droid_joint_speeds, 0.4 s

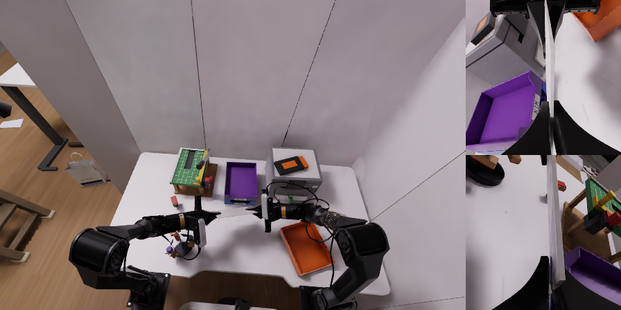R joints 16 103 -41 -84 -54 -4, 280 -37 148, 15 90 -42, 80 14 59, 1. L joints -13 85 -19 64 -55 13, 237 84 177, 41 -85 -34, -79 -14 -59, 1. Camera -99 12 972, 62 4 -79, 8 -100 2

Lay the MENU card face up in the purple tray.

[0.00, 0.00, 0.00, 0.00, 0.00, 0.01, 0.78, 0.00, -0.01, -0.01, 0.02, 0.02, -0.01, 1.00]
